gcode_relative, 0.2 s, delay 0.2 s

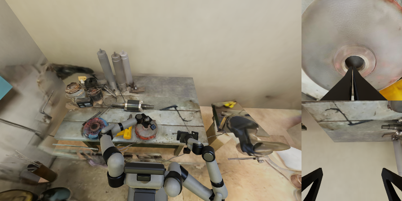R 278 -264 368, 79 -3 -62, 4 100 1, 89. L 469 25 83, 1 -1 -100, -72 69 -1, 1. Camera -118 -27 1218, 62 1 -79, 3 -100 1

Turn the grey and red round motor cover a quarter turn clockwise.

T2 G91 G1 X1.4 Y3.4 Z0.6 A0.2 B0.0 C8.5 S1.9
